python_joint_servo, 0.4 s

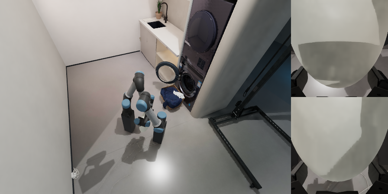R joints -84 -62 156 -179 -113 100, -63 3 370, 40 -3 -92, -6 -100 1, 78. L joints 112 -64 145 -159 -111 118, 156 -9 368, -41 4 -91, 6 100 1, 78. Camera -968 -424 2073, 62 25 -74, 38 -93 0
right.servo_j([-1.471, -1.081, 2.716, -3.132, -1.977, 1.745])
right.gripper.move(0.078)
left.servo_j([1.963, -1.117, 2.533, -2.783, -1.941, 2.062])
left.gripper.move(0.078)

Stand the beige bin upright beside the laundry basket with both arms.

right.servo_j([-1.578, -1.058, 2.731, -3.215, -1.998, 1.632])
left.servo_j([2.043, -1.126, 2.497, -2.707, -1.936, 2.148])
